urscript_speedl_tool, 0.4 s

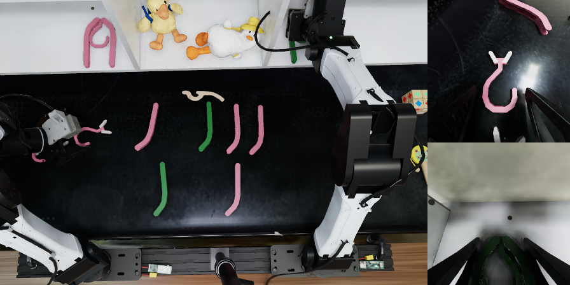R 230 779 514, -2 67 75, 100 1 2, 59. L -323 875 233, 65 71 27, 40 -2 -92, 68. Camera 891, 1 97 24, 100 -1 0

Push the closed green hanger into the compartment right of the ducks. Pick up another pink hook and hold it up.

speedl(in_tool([0.029, -0.002, -0.049, 0.01, 0.19, -0.01]), a=5) # right
rq_move(1) # right
speedl(in_tool([0.002, 0.003, -0.005, 0.01, 0.00, -0.03]), a=5) # left
rq_move(255) # left
